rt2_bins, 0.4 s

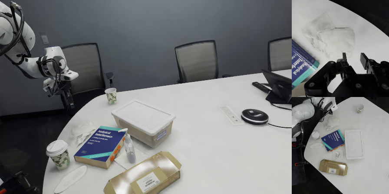R 615 370 170, -1 0 -100, 49 87 0, 37. Camera 124 -536 636, 72 52 -45, 54 -84 -10

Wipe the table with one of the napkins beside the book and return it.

1 128 128 128 128 128 128 150
